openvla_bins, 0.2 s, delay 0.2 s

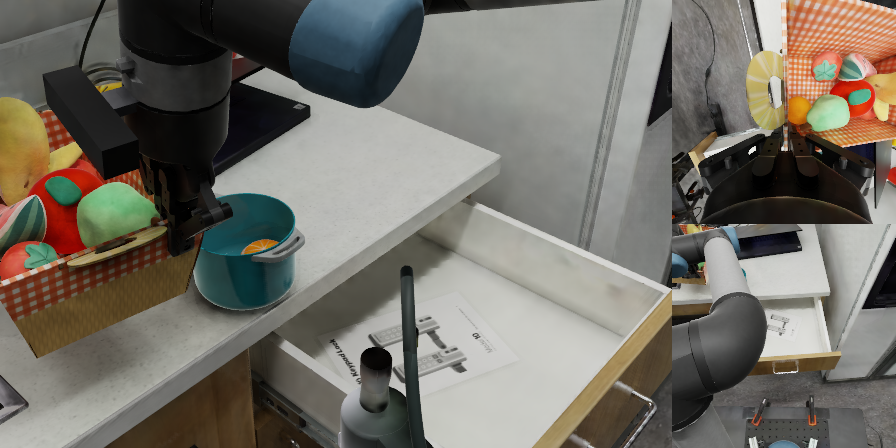R -134 6 657, -14 69 71, -60 -63 49, 5. Camera 746, 0 -82 -58

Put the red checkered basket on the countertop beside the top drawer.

129 134 135 128 124 125 0
